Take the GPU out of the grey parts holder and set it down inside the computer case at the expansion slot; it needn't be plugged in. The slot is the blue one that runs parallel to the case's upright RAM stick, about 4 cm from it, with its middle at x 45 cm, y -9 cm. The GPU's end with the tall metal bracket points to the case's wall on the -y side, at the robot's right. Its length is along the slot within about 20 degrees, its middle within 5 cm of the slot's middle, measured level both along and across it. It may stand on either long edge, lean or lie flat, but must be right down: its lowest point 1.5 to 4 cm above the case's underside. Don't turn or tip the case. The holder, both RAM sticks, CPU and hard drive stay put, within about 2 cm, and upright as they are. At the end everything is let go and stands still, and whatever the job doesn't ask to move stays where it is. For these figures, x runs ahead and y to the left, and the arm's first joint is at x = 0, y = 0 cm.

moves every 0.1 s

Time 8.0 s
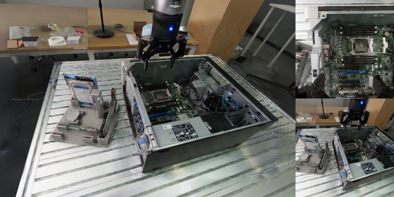C546 R514569352503600505597496523087

R489502490500503501500
R462506467498509503500
R426513442497517506500
R401521431496522508500
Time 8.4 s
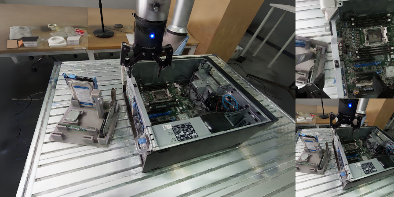C546 R498572338499600502600501510087

R400525438497521507500
R425521459498515505500
R463510482499507502500
R490502496
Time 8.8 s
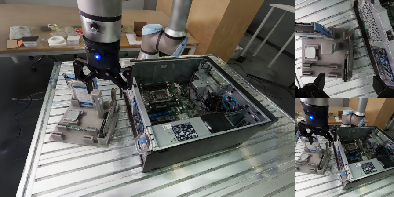C546 R474579325494600501600506493087

hold
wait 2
R498509498
R495535496
R494566496
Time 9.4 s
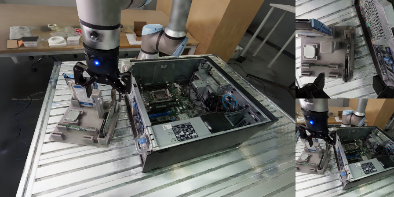C546 R473586324493600500599507492087

R494584500
R497580504500501500500
R499557506
R500528504
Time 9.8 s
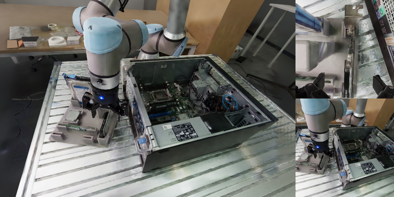C546 R472611325493600500599507492087

R500508502
hold
hold
hold
R500501500501500500460
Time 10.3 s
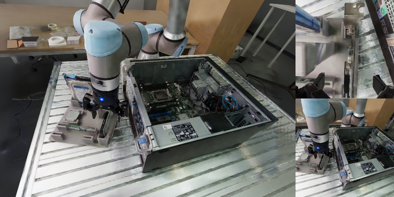C546 R472612325493600500599507492087

R500501500501500500460
R500500500500500500460
R500500500500500500460
R500499500500500500460
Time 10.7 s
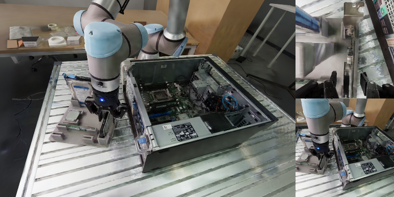C546 R472612325493600501599507492040

R500499500500500500460
R500500500500500500467
R500500500500500500481
R500499500500500500485
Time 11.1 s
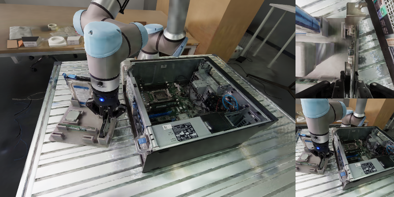C546 R472612325493600501599507492016

R500500500500500500485
R500500500500500500485
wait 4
R500497500
R500494500
R501485500
R501480499
R502468499
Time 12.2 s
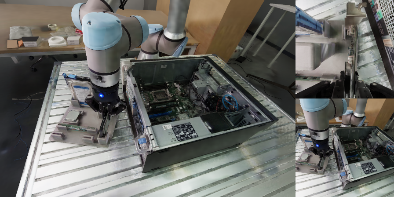C546 R472606325493600501599507492015

R503461499
R502450500
R501446500
R500440500
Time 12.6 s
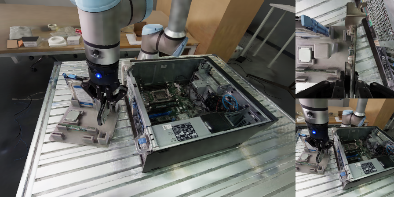C546 R473589325493600501599507492015

R500437500
R500440499
R500445499
R500459500
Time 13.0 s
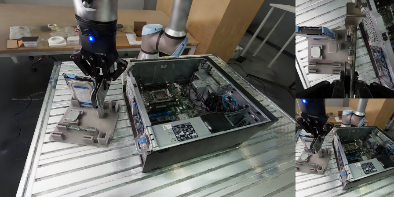C546 R473568325493600501599507492015

R501469500
R501485500
R500493500
R500499500
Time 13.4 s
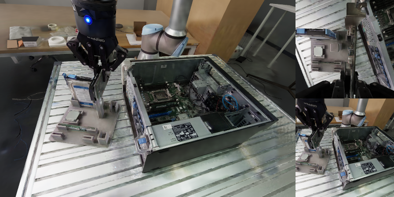C546 R473562325493600501599507492015

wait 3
R501500500500499500490
R505500500500495500490
R511501500501490500490
R518501499501485499490
R524502500502481499490
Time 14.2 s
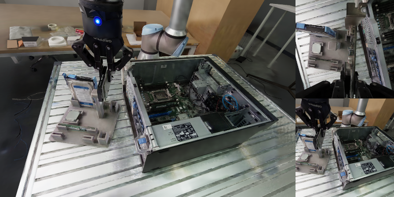C546 R477562325494600501600506505015

R529501500502477498490
R533502501502473498490
R535502502502470498490
R539502504502468498490
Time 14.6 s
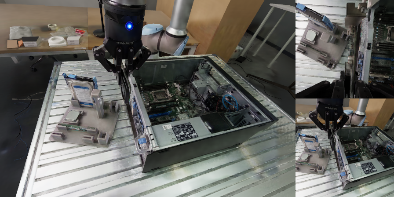C546 R489563325496600502592504539015

R541502505503466497490
R543502506503464497490
R543503507503463497490
R543502508502462497490
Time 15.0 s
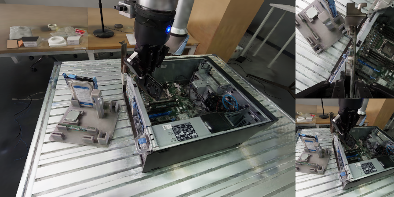C546 R504563327498600504565499576015

R542502510502463497490
R541502511502463497490
R540502512502465497490
R537502512502466497490
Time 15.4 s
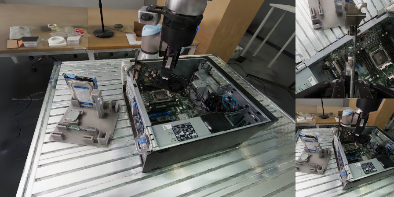C546 R519564331500600505524495597015

R535502512501468497490
R531502512501470497490
R528502512501474497490
R523502511501478498490
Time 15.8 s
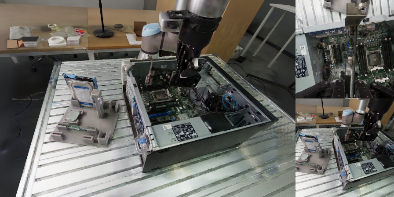C546 R530564335501600507488493599015

R519502509501482498490
R514501507501486499490
R509501504501492499490
R504500502500497500490
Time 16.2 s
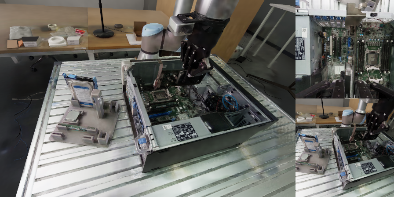C546 R535564337501600508472493596015

hold
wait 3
R500511498
R499535494
R499567492
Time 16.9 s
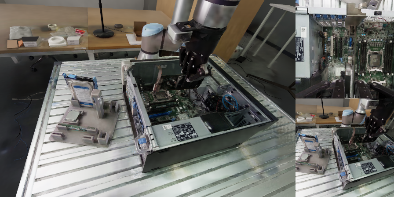C546 R535572336501600507472493596015

R499589496
R500594503
R501581508
R500555509
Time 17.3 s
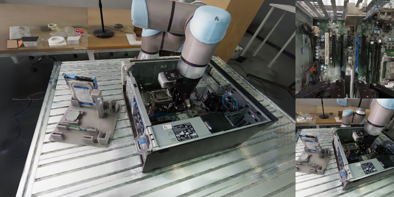C546 R535602337501600507472493596015

R500526505
R500507502
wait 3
R499502500
R499503500
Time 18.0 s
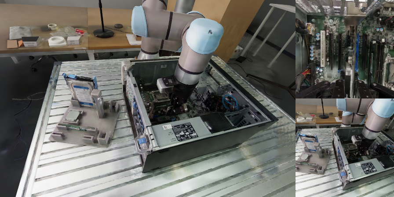C546 R535606338501600508472493596015

R500503500
R500503500
R500503500
R500504500
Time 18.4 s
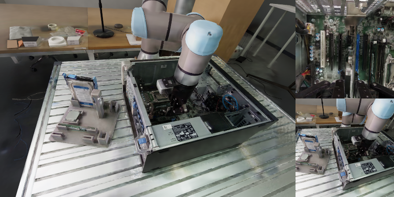C546 R535607337501600508472493596015

R500504500
R500504500
R500503500
R500503501
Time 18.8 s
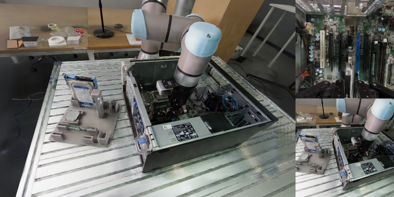C546 R535608337501600508472493596015

R500503501
R500503501
R500503500
R500504500
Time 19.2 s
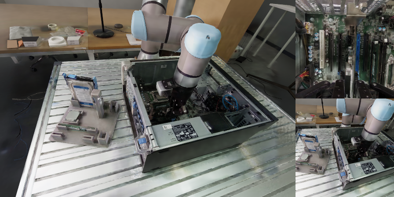C546 R535609338501600508472493596015

R500504500
R500504500
R500503500
R500504500
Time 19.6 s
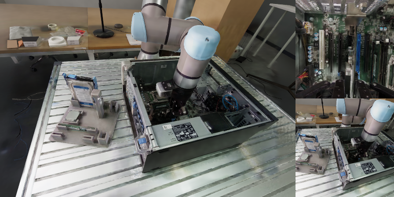C546 R535610337501600507472493596015

R500504501
R500500500
R500500500
R500499500
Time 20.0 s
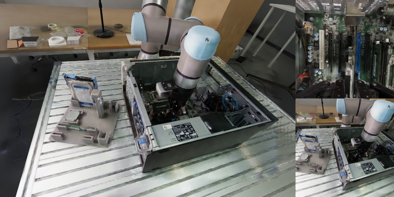C546 R535610337501600508472493596015

hold
hold
hold
hold
R500500500499500500514
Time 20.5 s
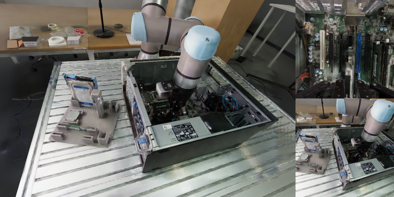C546 R535610337501600508472493596015

R500500500499500500509
R500500500500500500521
R500499500500500500514
R500498500500500500519
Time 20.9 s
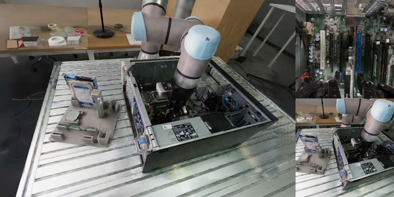C546 R535610337501600507472493596036

R500498500500500500510
R500491499500500500509
R500484499
R500471498
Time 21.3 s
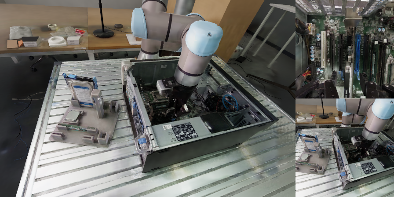C546 R535606337501600507472493596045

R499462497
R499448495
R499441495
R499442495
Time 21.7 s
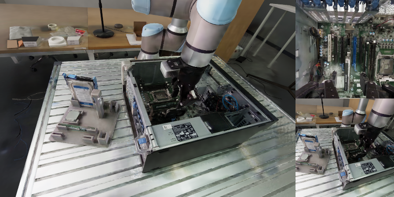C546 R535588335501600507472493596045

R499450496
R499465498
R500476498
R500489499
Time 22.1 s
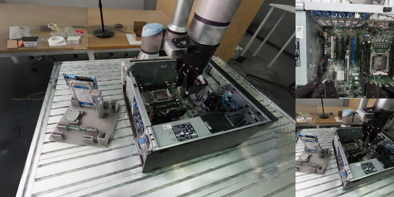C546 R534576335501600507472493596045

R500495499
hold
hold
hold
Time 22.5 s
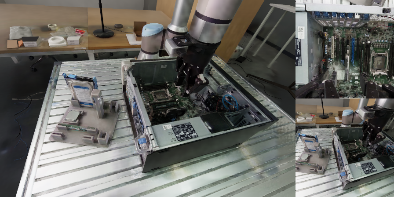C546 R534575334501600507472493596045

hold
hold
hold
hold
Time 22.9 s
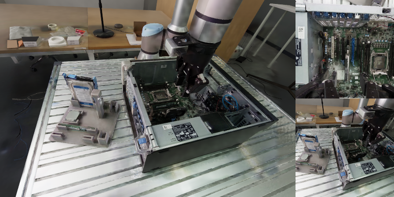C546 R534575334501600507472493596045

hold
hold
hold
hold
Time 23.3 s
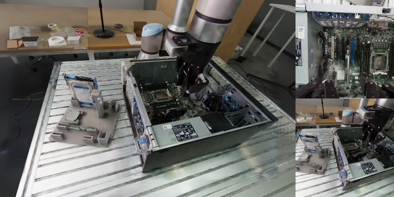C546 R534575334501600507472493596045

done
